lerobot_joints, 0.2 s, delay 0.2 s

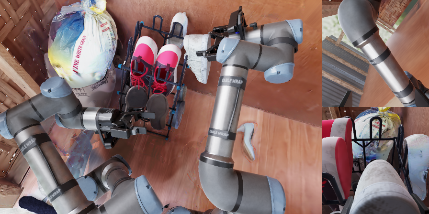R joints -84 -106 -52 -103 145 -80, 590 -64 588, 0 82 -57, 100 -1 0, 80. L joints -36 -65 -110 -210 49 -19, 239 15 589, 12 -94 32, 83 -8 -55, 87. Camera 3 -14 1227, 42 2 -91, 28 -95 11
{"right_j1.pos": -84.3, "right_j2.pos": -106.0, "right_j3.pos": -52.4, "right_j4.pos": -103.5, "right_j5.pos": 144.8, "right_j6.pos": -80.1, "right_grip.pos": 91, "left_j1.pos": -36.5, "left_j2.pos": -65.0, "left_j3.pos": -109.6, "left_j4.pos": -210.3, "left_j5.pos": 49.0, "left_j6.pos": -19.2, "left_grip.pos": 99}

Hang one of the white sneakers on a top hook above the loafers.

{"right_j1.pos": -84.3, "right_j2.pos": -105.9, "right_j3.pos": -52.6, "right_j4.pos": -103.4, "right_j5.pos": 145.0, "right_j6.pos": -80.1, "right_grip.pos": 50, "left_j1.pos": -36.5, "left_j2.pos": -65.0, "left_j3.pos": -109.6, "left_j4.pos": -210.3, "left_j5.pos": 49.0, "left_j6.pos": -19.2, "left_grip.pos": 100}
